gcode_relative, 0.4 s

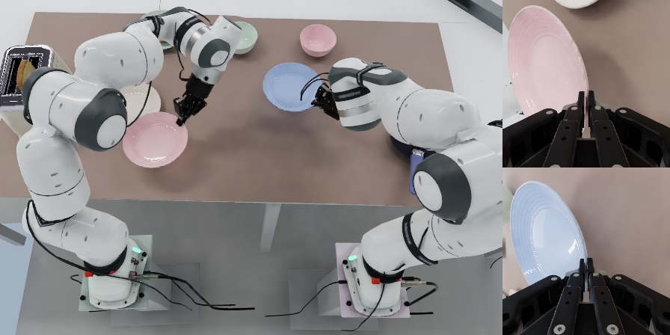R 479 -216 87, 44 50 -75, -49 -56 -67, 5. L 387 213 95, -47 47 -74, 50 -55 -67, 6. Camera -254 -12 1130, 43 0 -90, 3 -100 1

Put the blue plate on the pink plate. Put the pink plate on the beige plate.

T1 G91 G1 X0.4 Y0.0 Z-0.4 A0.0 B0.0 C0.0 S0.1
T2 G91 G1 X42.3 Y32.9 Z2.9 A-0.3 B-0.3 C-7.7 S0.1
